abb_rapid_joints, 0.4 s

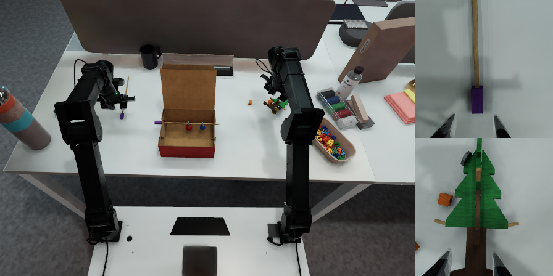R joints 4 141 146 -83 15 50, 514 -310 110, 19 -23 -95, -74 -67 2, 34. L joints 7 127 111 -61 2 4, 480 351 55, 20 0 -98, 5 -100 1, 30. Camera -182 -1 871, 54 -2 -84, 0 -100 3
T_ROB_R: MoveAbsJ [4.2,141.3,146.0,-83.1,15.3,49.9], vmax, fine, tool0;
T_ROB_R: g_MoveTo 33.9;
T_ROB_L: MoveAbsJ [6.8,127.4,111.4,-60.7,1.9,4.4], vmax, fine, tool0;
T_ROB_L: g_MoveTo 29.8;

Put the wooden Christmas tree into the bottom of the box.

T_ROB_R: MoveAbsJ [4.2,148.7,159.5,-92.8,13.7,52.8], vmax, fine, tool0;
T_ROB_R: g_MoveTo 33.7;
T_ROB_L: g_MoveTo 30.0;
